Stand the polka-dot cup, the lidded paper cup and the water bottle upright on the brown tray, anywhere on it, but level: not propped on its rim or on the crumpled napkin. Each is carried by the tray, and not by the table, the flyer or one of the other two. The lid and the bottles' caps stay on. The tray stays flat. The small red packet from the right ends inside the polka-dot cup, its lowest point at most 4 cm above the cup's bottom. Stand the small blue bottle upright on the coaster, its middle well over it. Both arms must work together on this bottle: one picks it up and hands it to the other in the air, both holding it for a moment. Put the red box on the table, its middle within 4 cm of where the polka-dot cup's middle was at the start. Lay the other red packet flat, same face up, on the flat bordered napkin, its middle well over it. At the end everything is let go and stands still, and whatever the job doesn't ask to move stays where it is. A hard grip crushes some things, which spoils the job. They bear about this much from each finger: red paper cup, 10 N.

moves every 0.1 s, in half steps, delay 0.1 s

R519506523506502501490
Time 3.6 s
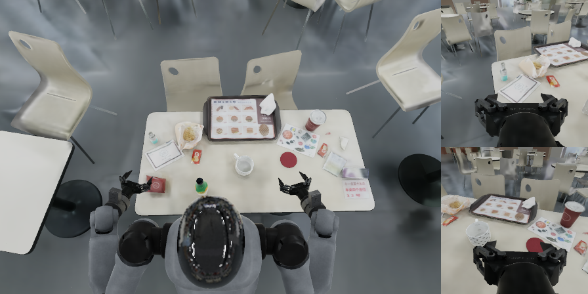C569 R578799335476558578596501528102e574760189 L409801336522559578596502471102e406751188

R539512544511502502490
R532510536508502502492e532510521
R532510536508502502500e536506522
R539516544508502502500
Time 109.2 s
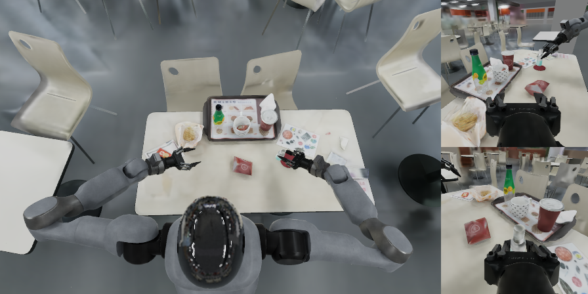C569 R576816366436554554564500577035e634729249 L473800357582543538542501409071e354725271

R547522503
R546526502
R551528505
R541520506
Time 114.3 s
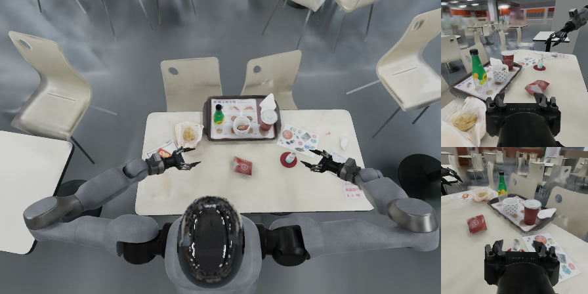C569 R601801358437555555565500576072e633688265 L473800357582543538542501409071e354725271

hold
hold
hold
hold
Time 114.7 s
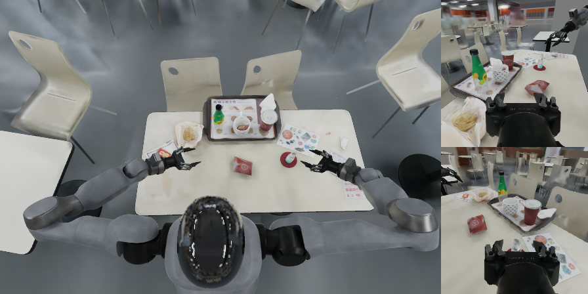C569 R600801358437555555565500576072e633688265 L473800357582543538542501409071e354725271

hold
hold
hold
hold
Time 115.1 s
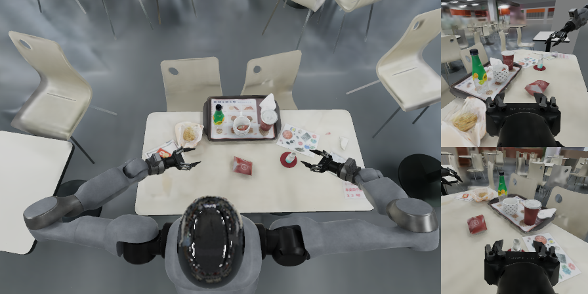C569 R600801358437555555565500576072e633688265 L473800357582543538542501409071e354725271

done
